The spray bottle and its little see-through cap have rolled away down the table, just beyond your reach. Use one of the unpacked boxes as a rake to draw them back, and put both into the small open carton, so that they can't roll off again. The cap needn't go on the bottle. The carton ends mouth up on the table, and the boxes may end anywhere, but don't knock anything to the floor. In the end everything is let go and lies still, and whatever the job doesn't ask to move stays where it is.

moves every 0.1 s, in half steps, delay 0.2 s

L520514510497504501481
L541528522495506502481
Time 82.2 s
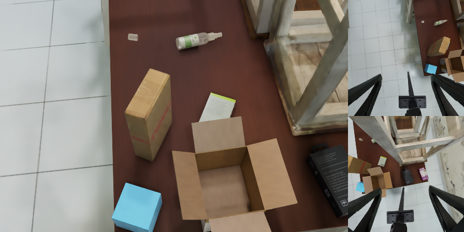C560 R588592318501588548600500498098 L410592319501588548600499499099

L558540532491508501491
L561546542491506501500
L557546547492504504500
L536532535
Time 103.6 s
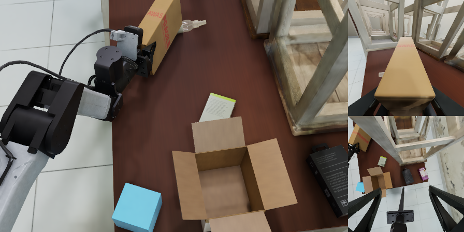C560 R588592318501588548600500498098 L477681412540515590592491461046

L473344522509488493490
L473354526514490492490
L474332529521490491490
L478340530526490488490
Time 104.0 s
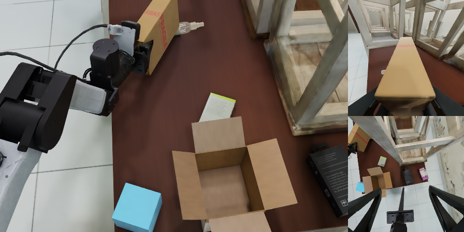C560 R588592318501588548600500498098 L476677411539523589592490462046

L481344529528490489490
L484350532532490488490
L484352532535490487490
L484352530535490487490
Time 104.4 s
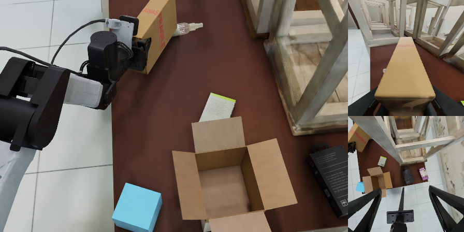C560 R588592318501588548600500498098 L475676411539527588592490463046

L484352532535490487490
L486354531535490487490
L491360529535492487490
L500372523534496489490
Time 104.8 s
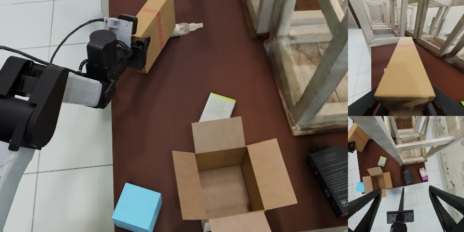C560 R588592318501588548600500498098 L473674412536527589593489465046

L509398516529500492490
L512430509524502492490
L511460504517502494490
L510478502512504496490
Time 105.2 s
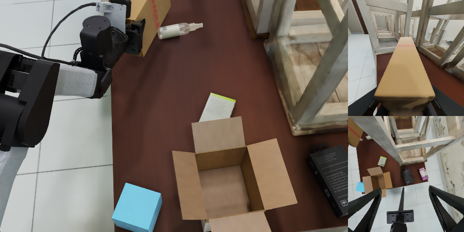C560 R588592318501588548600500498098 L472661415534517592594489467046

L506484502510502497490
L506490502507502498490
L506496502
L504504501
